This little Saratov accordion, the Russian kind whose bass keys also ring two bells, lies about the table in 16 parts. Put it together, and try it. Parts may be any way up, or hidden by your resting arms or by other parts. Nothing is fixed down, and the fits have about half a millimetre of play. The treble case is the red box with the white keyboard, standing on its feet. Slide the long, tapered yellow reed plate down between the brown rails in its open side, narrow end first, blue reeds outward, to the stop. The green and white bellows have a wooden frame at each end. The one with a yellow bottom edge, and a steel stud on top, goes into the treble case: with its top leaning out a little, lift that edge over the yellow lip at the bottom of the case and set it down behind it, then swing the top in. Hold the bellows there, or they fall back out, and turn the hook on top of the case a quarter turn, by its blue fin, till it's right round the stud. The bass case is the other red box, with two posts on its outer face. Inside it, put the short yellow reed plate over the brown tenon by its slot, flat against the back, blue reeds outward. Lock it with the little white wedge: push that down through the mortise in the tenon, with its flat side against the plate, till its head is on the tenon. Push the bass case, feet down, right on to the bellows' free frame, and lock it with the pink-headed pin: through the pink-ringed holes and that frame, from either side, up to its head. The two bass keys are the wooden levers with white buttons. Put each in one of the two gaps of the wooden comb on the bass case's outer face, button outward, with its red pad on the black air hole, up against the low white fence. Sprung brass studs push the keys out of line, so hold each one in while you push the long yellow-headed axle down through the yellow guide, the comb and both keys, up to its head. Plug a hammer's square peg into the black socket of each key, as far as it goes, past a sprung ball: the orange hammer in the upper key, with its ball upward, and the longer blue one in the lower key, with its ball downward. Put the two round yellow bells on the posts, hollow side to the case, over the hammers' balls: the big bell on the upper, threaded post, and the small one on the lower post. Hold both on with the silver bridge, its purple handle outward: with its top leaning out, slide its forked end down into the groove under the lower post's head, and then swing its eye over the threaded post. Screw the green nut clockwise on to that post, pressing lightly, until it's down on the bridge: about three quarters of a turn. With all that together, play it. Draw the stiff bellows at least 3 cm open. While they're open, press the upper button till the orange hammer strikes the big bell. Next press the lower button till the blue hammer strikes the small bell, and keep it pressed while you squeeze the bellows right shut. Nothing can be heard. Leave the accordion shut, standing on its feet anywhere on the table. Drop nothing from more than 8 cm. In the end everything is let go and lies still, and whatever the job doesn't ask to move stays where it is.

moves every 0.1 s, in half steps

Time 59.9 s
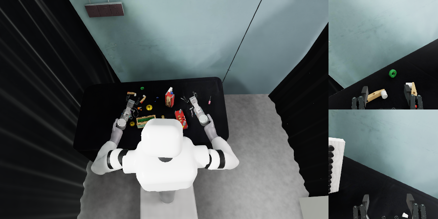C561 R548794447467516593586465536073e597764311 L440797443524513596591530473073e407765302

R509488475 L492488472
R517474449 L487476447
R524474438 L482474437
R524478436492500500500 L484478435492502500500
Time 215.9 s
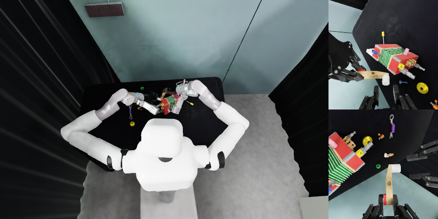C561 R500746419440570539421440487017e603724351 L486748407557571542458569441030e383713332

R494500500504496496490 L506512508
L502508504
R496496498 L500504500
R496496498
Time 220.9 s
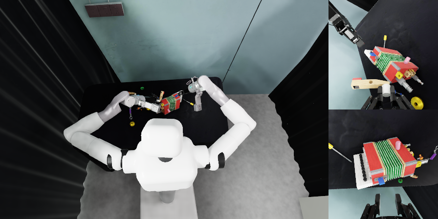C561 R528760423457585529416473453029e608717348 L489756409563566540474567430015e384718332

R533540512500492492500e506482498 L487516491489492489490
R539540512499492490500 L487518491491492490490
R551546519501490488500 L485524487489490487490
R557554519499488486500 L481532483485490485490
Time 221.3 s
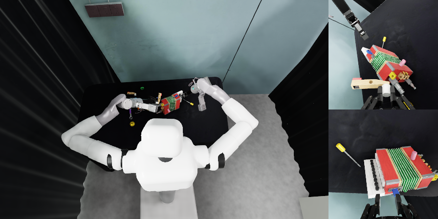C561 R536770427461589526419480445029e608713348 L486761406567563539487562423015e382720327

R541538514499494490500 L485524487489492489490
R537538512498492492500 L483524489489492489490
R543548515499486490500e493472510 L483530485487490487490
R549558519499488488500e491464513 L477538483485488485490
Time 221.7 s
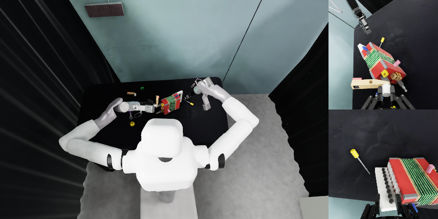C561 R542778429464591522422484439029e608710349 L483765404570560539496557418015e380720322

R541538516499492488500 L485530487489492489490
R535538514499490490500 L483534487489492491490
R539548518501484488500 L485536485487490487490
R547560517499484486500 L479546483485488485490
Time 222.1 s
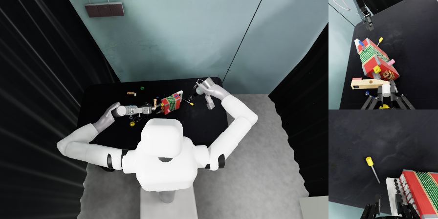C561 R551789433470594519429492431029e605707352 L480772401574556539508549413015e378721317

R533542512497490490500e479484519 L485534487489492491490
R531544510497486488500e473486524 L487538487485490489490
R535554516499478482500 L489542487483488481490
R535554514499480484500 L485548485483488485490
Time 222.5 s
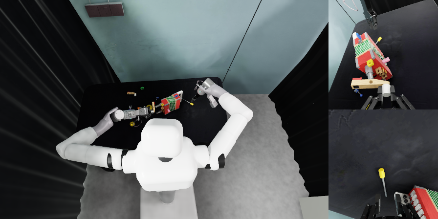C561 R557797435476596516436497423029e599705356 L479778399576552539518540410015e378722314

R519560509497482488500 L489554489483486483490
R510572503497484488500 L497556490481484477490
R504554498498490492500 L499544490483490487490
R502524496 L512540495483490485490
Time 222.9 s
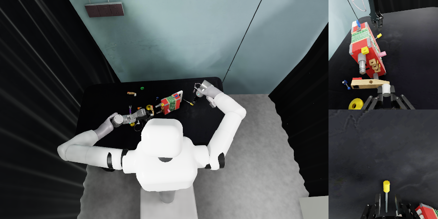C561 R559808437481597512445500417029e593709361 L477788397578547540530527409016e378725313

R504506500 L522542505481484477490
R504504498 L533548508479484477490
R504504498 L539536512481488479490
R504504498 L535524512485490483490
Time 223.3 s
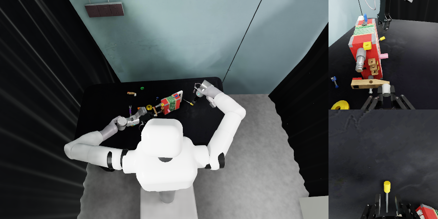C561 R559808437482598512445500417029e593709361 L484795399581540543544507410016e382733317

R504502498 L529516512491494490490
L525508511496496496490e514526507
L523504511e512522505
L519502509498498498490
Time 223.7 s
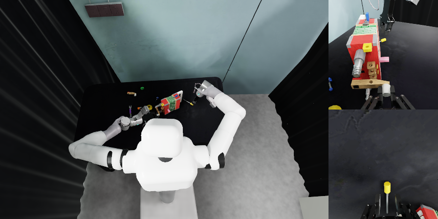C561 R559808437482598512445500417029e593709361 L489797401581539544546502411016e385737319

L515500509
L512500507498498498490
L513500509
L515500509500500496490
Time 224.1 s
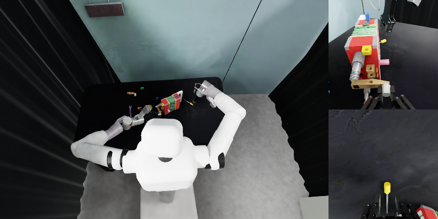C561 R559808437482598512445500417029e593709361 L491798402581538544547501412016e387739320

L508500508
L504498504
hold
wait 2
R496518502
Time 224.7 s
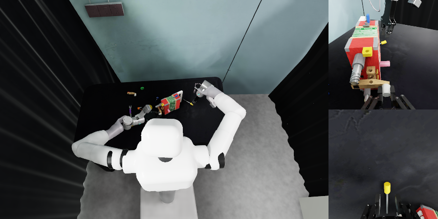C561 R560809437482598512445500417029e593710361 L492798403582537544547500412016e387740321

R494530502
R492530500
R492522502
R492520504
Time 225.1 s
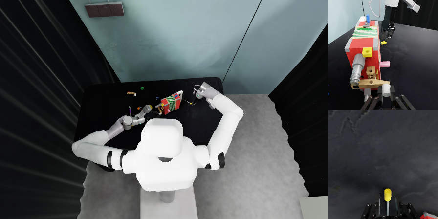C561 R559814437482598512445500417029e591713361 L492797403582537544547500412016e387740321

R492518504
R492516504
R492514504
R490514503
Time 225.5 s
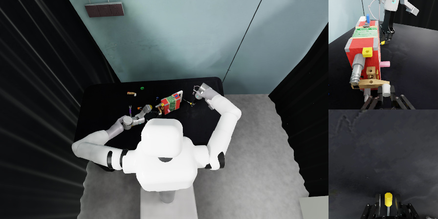C561 R559817437482598512445500417029e589715362 L492797403582537544547500412016e387740321

R492512502
R492506502500500500487
R494502502500500500487
R494500502500500500491
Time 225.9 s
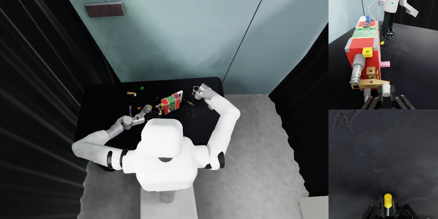C561 R558818438482598512445500417017e588716363 L492797403582537544547500412016e387740321

R498500502
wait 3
R498502500
R498506500
R498504500500500500484
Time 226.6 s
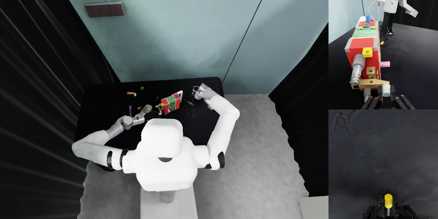C561 R558819438482598512445500417015e588716363 L492797403582537544547500412016e387740321

R498502498500500500484
R500502500500500500487
R500502500500500500487
R500502500500500500487
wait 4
R500476498500506504490
R500452498498514508490
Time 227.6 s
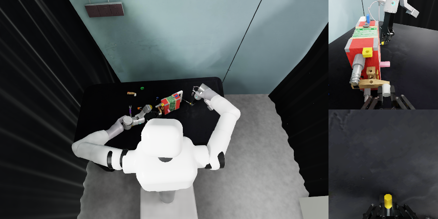C561 R557817437481598511442498418013e589715362 L492797403582537544547500412016e387740321

R500448504499526512490
R496460506499532514490
R494468498495532516490
R492468496493534518490
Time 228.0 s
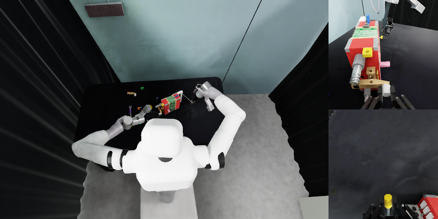C561 R556810437475596513428491431013e594714359 L492797403582537544547500412016e387740321

R490464495493534518490
R488462493493532518490
R485460491493532518490
R485458491493532518490
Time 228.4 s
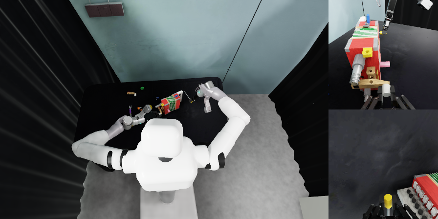C561 R553802435465592516414475455013e600715355 L492797403582537544547500412016e387740321

R481454489491532519490e527488478
R481454489491532519490e525482480
R485452489491530517490
R481448489491528519490
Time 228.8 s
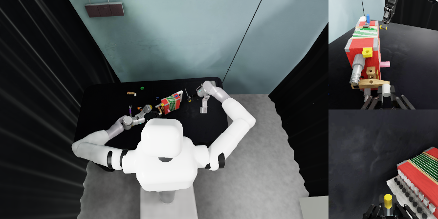C561 R548793432456588518411460478013e606713351 L492797403582537544547500412016e387740321

R477446489489528521490
R477448489489528521490
R475446489489528521490
R473444488487528521490e521472481
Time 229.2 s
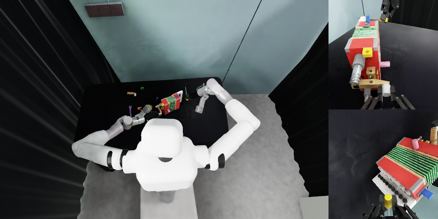C561 R541783429446582520417445501013e610711347 L492797403582537544547500412016e387740321

R475446485487528519490e519472481
R477448487487526519490
R473448486485524521490
R471448486485526521490
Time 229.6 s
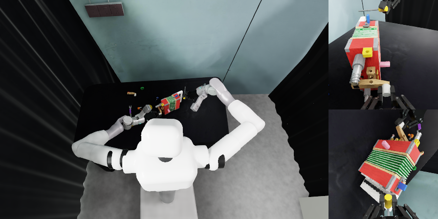C561 R535773426438575522429434524013e613707343 L492797403582537544547500412016e387740321

R469448486483524521490
R469448484483524521490
R469448488483524521490
R467448484483522523490
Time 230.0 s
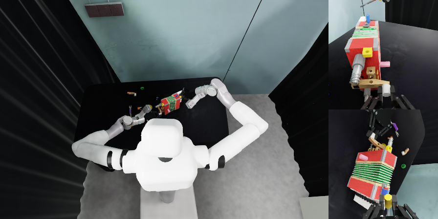C561 R527763422430568524446429545013e615706340 L492797403582537544547500412016e387740321

R467450486481522523490
R467452486481520521490
R467454488481520521490
R465454488479520523490
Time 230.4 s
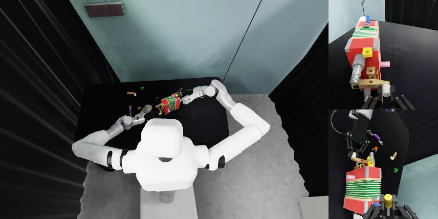C561 R521756419424561525464430561013e617706338 L492797403582537544547500412016e387740321

R467458488479520523490
R467462488479518521490
R467468488477516521490
R465468490475516524490
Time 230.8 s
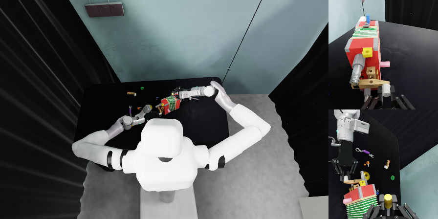C561 R513747416418550526487439578013e617706337 L492797403582537544547500412016e387740321

R467472490475516524490
R467476490475516522490
R467480492475514522490
R465482492475514522490e496520504
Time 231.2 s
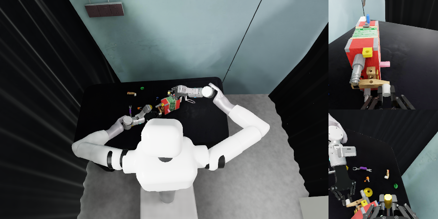C561 R506743415413541527506455589013e617708337 L492797403582537544547500412016e387740321

R468488494473514522490e494522506
R468492494471512524490
R470498498473510522490
R470502498473510520490
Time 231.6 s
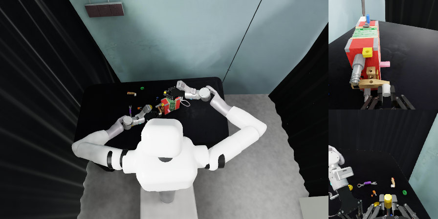C561 R499741414409532527520476595014e616712339 L492797403582537544547500412016e387740321

R472508502471510520490
R474512504471510522490
R486510505483506513490
R496512502494502504490
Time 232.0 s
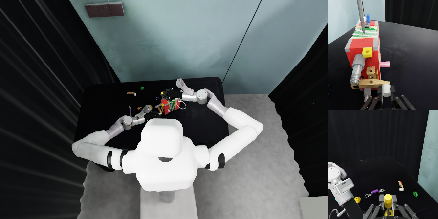C561 R495744414408527527527495596014e614715340 L492797403582537544547500412016e387740321

R498512504
R498514502498502502490
R498516502
R498514502496500502490
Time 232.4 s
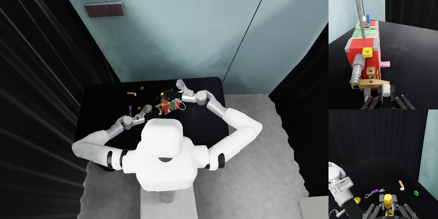C561 R495746414407526528528496596014e614716341 L492797403582537544547500412016e387740321

R498514502
R498514502
R498508500
hold
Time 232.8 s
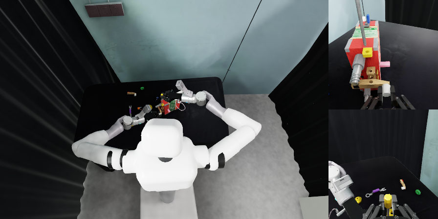C561 R495748414407526527527498596014e613717341 L492797403582537544547500412016e387740321

hold
hold
R502500502498500502490
R502502502
hold
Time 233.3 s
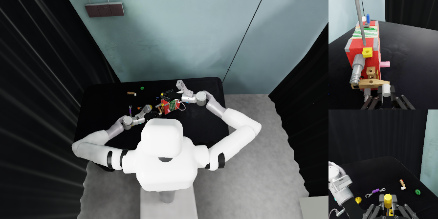C561 R495749414407525527528498596014e613717341 L492797403582537544547500412016e387740321

R500502500496498500490
R500506500
R500508502
R500508498
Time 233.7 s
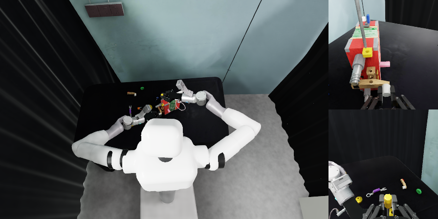C561 R495750415407525526527500596014e613717342 L492797403582537544547500412016e387740321

R500510498
R500508500
R500508500
R500510500
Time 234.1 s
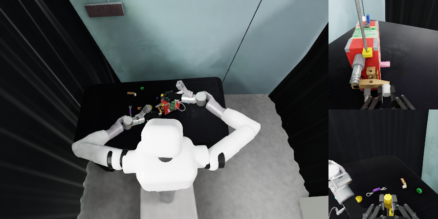C561 R495751414407525526527500596014e612718342 L492797403582537544547500412016e387740321

R500512498
R500514498
R500516500
R500514500
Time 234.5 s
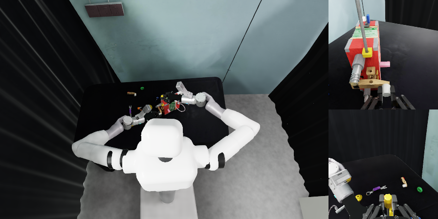C561 R495754414407525526527500596014e612719342 L492797403582537544547500412016e387740321

R500514500
R500516500
R500514500
R500514500
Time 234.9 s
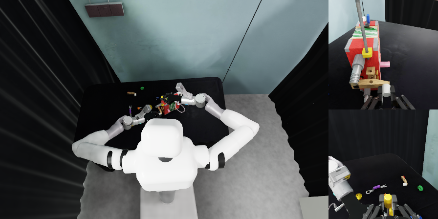C561 R495756414407525526527500596014e612720342 L492797403582537544547500412016e387740321

R500514500
R502514500
R502514500
R500516500
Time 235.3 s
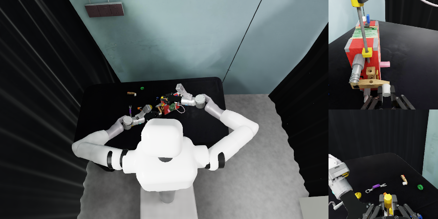C561 R495759414407525526527500596014e611720342 L492797403582537544547500412016e387740321

R500514500
R500514500
R500516500
R500516500
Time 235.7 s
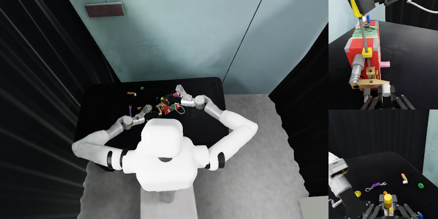C561 R495761414407525526527500596014e611721343 L492797403582537544547500412016e387740321

R500512500
R500512500
R500514500
R500512500
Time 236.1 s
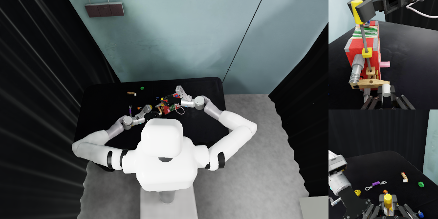C561 R495763414407525526527500596014e610722343 L492797403582537544547500412016e387740321

R500510500
R502510500
R502508500
R500504498
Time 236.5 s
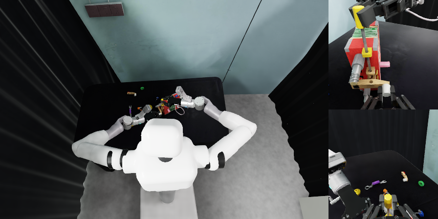C561 R495765414407525526527500596014e610723343 L492797403582537544547500412016e387740321

hold
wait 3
L502500502
L502500502498500502490
L504500504
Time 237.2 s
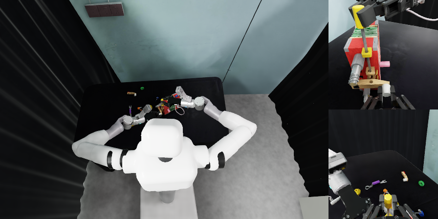C561 R495765414407525526527500596014e610723343 L493798403582538543547500412016e388740321

L508498506
L508500506
L506500506
L506502506
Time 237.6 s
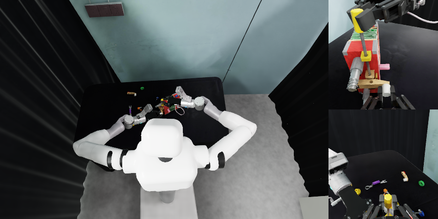C561 R495765414407525526527500596014e610723343 L494797404582538543547500412016e388740322

L508502508
L508502508
L510500507
L508500508
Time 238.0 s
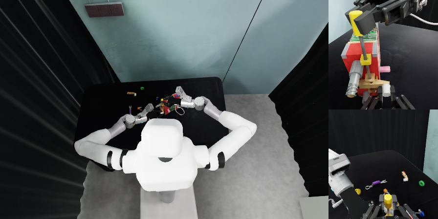C561 R495765414407525526527500596014e610723343 L496797405582538543547500412016e389741323

L506500508
L502500508
L500500506
L500500504
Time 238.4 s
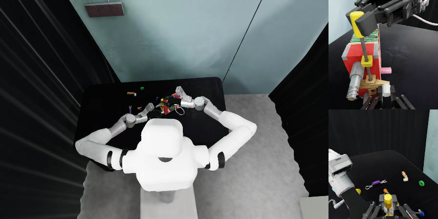C561 R495765414407525526527500596014e610723343 L497797406582538543547500412016e390742324

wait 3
R500504500
R500506500
R500508500500502500490
R500510500
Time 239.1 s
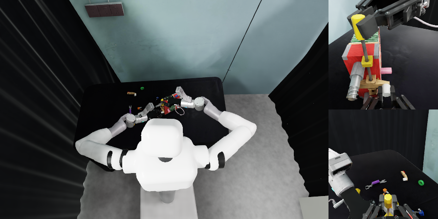C561 R495766415407525527528500596014e610723343 L497797407582538543547500412016e390742324

R500510500
R500510500
R500514500
R500516500
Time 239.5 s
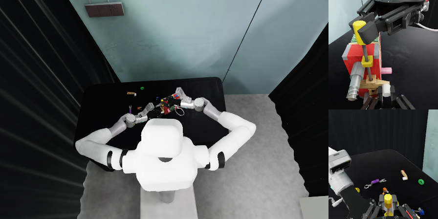C561 R495768415407525527528500596014e610724343 L497797407582538543547500412016e390742324

R500516500
R500516500
R500510498
R500504498
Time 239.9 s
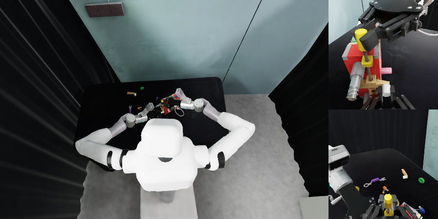C561 R495770415407525527528500596014e609725343 L497797407582538543547500412016e390742324

hold
hold
L500500500500500500514
L500500500500500500509
L500500500500500500507
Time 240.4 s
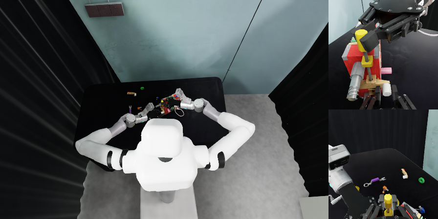C561 R495770415407525527528500596014e609725343 L497797407582538543547500412024e390742324

hold
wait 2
L475490487498496500500
L450478475498494500500
L444480473498494502500
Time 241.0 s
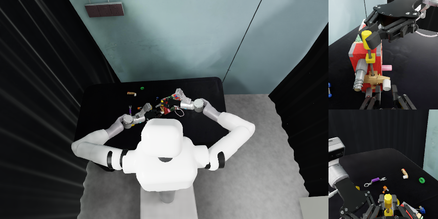C561 R495770414407525527528500596014e609725343 L491794404580538545549499413024e386738320

L441488491494482504500
L436492508490468507500
L435500520492468506500
L438502530494472504500
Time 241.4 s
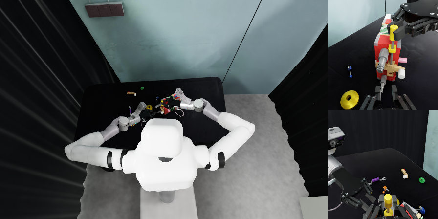C561 R495770414407525527528500596014e609725343 L479792407569543558566497425024e382733315

L448506527494478504500
L450506531494480504500
L446508539496478502500
L439510548496476504500
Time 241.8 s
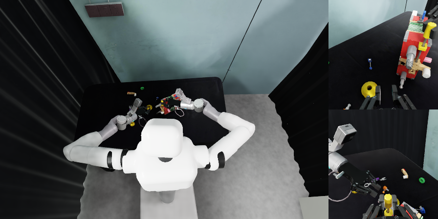C561 R495770414407525527528500596014e609725343 L468794415557547567577496437024e381732314

L441512548496476504500
L445512549498476504500
L447512549498476502500
L468508530498486502500
